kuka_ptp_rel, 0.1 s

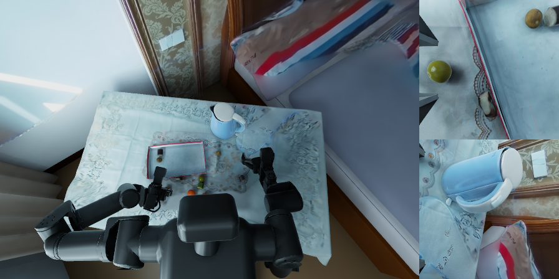R joints 21 -9 -9 -161 -19 79 0, 365 -222 220, 82 13 -55, 15 -99 -1, 107. L joints 4 77 -38 -139 102 35 57, 210 231 59, 24 -6 -97, -25 -97 0, 57. Camera 64 -15 1219, 34 0 -94, -2 -100 -1

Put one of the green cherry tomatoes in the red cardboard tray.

L: PTP_REL {A1 0.24, A2 0.01, A3 -0.01, A4 -0.18, A5 -0.24, A6 -0.02, A7 -0.02}
L: GRIP(57.4)
